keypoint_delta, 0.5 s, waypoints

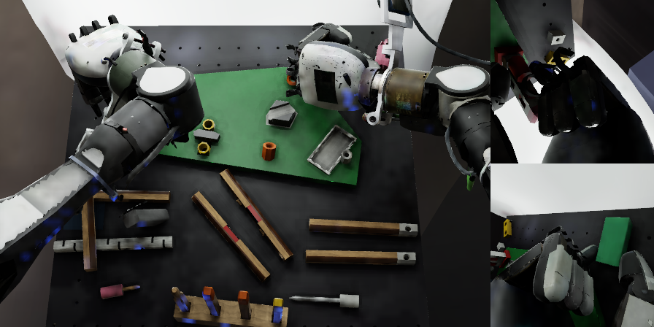R 108 829 500, 3 94 34, 100 0 -8, 27, tips 40 97 66, 43 44 72, 23 74 2, 36 73 -13, 47 71 -29. L -178 800 430, 24 93 29, -78 1 62, 22, tips 35 -96 76, 32 -45 78, 25 -73 17, 41 -70 5, 56 -67 -8. Camera 854, -3 93 37, 100 3 0

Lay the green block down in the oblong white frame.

R501479500526499500471499504i500500500 L499474501495499505505499498t500500500i500500500
